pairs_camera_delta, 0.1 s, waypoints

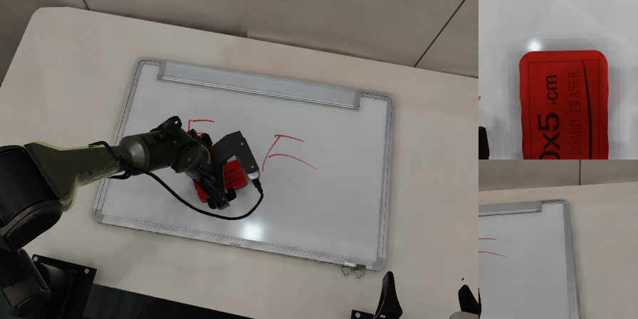R 262 181 632, 13 -68 72, 99 17 -2, 100. L -41 35 918, 25 23 94, 41 85 -32, 93. Camera 923, 0 -35 -94

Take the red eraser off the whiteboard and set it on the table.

L: position x=+1 y=+6 z=+17 rotation rx=+0.2 ry=+0.2 rz=+0.0 grip=-1
